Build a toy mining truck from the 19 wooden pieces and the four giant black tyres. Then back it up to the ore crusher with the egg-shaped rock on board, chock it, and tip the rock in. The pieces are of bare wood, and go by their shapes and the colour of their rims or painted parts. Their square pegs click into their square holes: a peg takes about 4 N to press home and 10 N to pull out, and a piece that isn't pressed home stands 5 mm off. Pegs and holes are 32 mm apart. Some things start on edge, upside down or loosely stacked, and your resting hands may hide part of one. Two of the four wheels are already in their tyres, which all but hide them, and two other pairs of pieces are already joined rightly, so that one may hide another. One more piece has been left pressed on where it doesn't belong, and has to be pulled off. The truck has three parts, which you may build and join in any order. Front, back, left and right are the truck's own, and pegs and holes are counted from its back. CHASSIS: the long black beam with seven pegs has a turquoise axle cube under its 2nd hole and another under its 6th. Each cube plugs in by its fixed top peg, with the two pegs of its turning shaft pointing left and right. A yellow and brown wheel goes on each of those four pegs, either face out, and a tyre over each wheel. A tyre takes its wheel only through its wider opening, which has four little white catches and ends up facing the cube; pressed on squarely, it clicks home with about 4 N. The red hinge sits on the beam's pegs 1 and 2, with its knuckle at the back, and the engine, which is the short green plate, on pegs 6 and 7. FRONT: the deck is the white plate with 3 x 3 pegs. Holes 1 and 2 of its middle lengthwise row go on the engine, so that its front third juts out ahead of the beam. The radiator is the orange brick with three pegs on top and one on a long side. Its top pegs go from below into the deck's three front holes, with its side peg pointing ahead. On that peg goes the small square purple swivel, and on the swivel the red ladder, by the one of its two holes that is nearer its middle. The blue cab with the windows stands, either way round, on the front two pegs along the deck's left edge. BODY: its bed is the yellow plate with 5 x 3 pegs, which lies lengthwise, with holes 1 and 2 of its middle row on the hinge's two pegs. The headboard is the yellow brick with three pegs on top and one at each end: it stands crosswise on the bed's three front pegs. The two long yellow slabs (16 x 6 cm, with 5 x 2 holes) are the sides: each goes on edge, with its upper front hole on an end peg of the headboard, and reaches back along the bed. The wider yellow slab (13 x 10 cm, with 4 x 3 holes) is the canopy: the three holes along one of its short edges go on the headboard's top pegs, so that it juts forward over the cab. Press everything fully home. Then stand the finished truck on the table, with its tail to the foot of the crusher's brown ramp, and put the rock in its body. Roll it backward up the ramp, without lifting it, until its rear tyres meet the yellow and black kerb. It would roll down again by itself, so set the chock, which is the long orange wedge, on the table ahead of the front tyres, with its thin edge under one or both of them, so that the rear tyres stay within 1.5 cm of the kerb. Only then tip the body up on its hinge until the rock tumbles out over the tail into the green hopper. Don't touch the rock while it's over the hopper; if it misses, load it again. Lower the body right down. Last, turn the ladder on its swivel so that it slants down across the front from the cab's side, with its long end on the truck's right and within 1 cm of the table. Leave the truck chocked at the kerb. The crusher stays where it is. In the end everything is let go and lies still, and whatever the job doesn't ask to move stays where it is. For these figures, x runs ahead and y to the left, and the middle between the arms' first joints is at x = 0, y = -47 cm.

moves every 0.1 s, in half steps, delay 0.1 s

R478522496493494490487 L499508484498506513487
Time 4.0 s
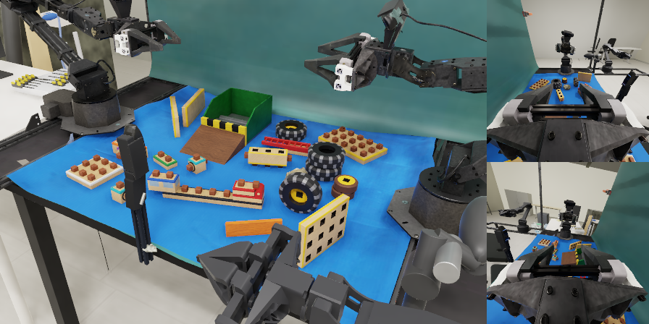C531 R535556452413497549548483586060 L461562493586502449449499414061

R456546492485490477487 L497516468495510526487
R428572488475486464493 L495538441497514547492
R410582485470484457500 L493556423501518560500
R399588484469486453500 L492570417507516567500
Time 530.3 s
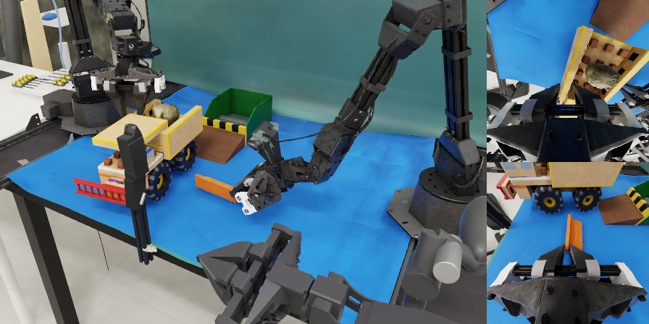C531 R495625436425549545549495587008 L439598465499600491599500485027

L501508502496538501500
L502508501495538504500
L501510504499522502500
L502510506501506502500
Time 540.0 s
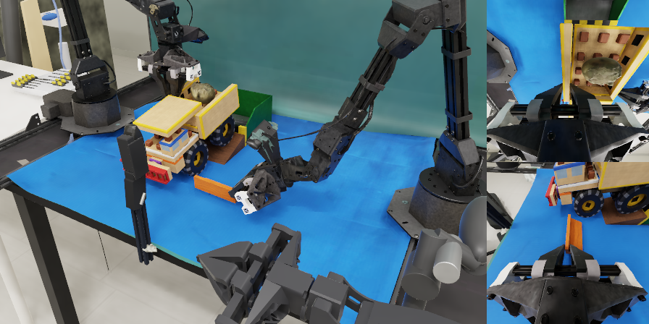C531 R494626437424550542547497588008 L459597489501600504587501451015

R481502508494496502493 L510498505
R481504508492496502493 L509498503
R482504510492498502493 L509498503501502498490
R486508508 L509496503
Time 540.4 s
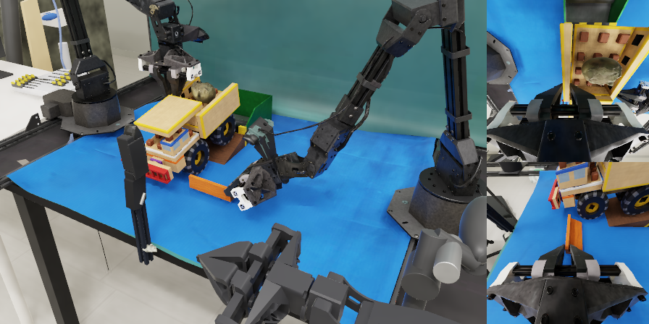C531 R491625437422550538545502589008 L459597490502600505587501451015

R490508507498498499493 L510496505
R491506505 L509496503
R493506506 L509496503
R495504506 L509498502
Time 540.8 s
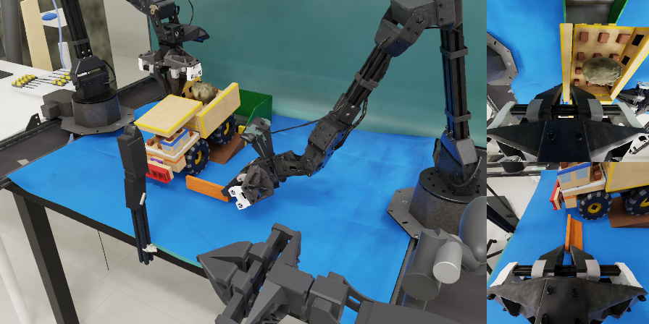C531 R490625437422551537544503590008 L459597490502600505587501451015

R495506506 L509498502
R496506507 L508498500
R497504505 L508498500
L506498500
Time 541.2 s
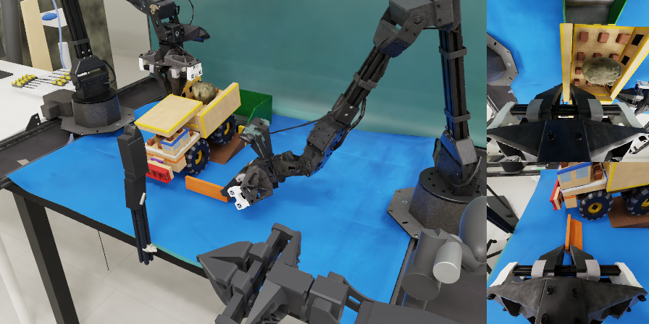C531 R490626438422551537544503590008 L459596490502600505587501450015

L506498500
L504500501
L504500501
L504498501
hold
R492500500501502502493
R486498502500504500493
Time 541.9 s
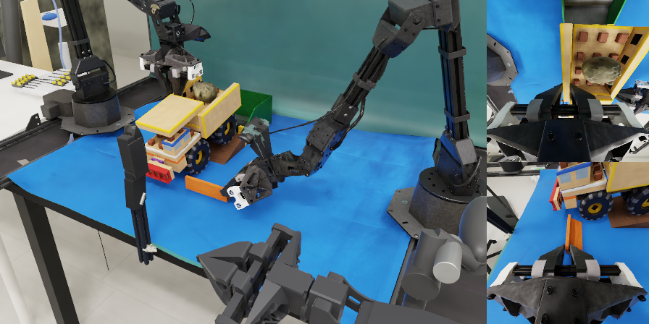C531 R489626438422551537545503589008 L460596490502600505587501450015

R479498506
R477498507
R472498512
R468496520
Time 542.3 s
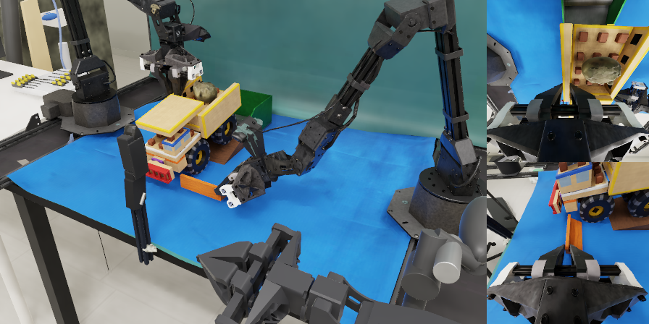C531 R485626439423551538546503589008 L460596490502600505587501450015

R466496525
R463496524
R463496522
R463494522
